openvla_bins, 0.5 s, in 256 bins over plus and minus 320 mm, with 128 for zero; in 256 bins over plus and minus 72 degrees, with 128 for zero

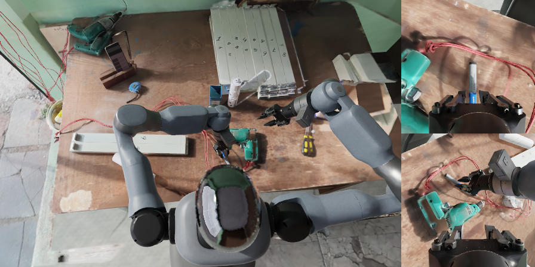R 257 -50 1034, -50 22 84, -74 -60 -28, 39. L 118 115 1233, 15 60 79, -88 44 -17, 25. Camera 1201, -1 -37 -93

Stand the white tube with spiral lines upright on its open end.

128 128 128 128 128 128 98 128 125 121 128 128 128 74
